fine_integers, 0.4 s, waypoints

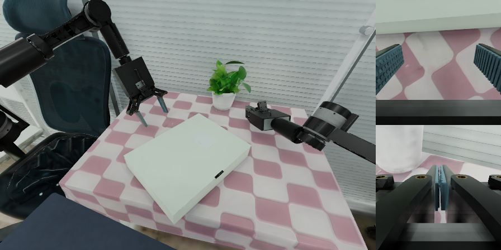R 774 4 46, 82 43 -38, 48 -88 4, 1. L 531 305 83, -3 -40 -92, -89 43 -16, 82. Base. Head 22 40. Camera 104 19 476, 72 28 -64, 36 -93 1
77387,445,4616,-23410,-6304,-15955,119,53111,30452,8282,14787,-24524,4928,8247,0,0,0,3758,6974

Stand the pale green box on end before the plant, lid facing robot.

64851,-5010,9001,-24920,-10392,-12562,174,53115,30459,8285,14768,-24518,4945,8440,1,0,-6,3748,6979
